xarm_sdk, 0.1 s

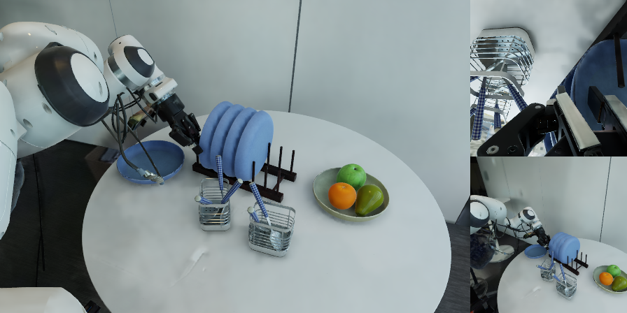R 703 172 138, -1 -62 -78, 97 20 -17, 30. Camera 10 -251 710, 73 33 -60, 41 -91 0
arm.set_servo_cartesian([703.4, 172.4, 137.7, -167.9, 36.9, 109.0])
arm.set_gripper_position(285)

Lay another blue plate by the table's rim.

arm.set_servo_cartesian([700.6, 167.7, 143.1, -168.3, 37.3, 109.4])
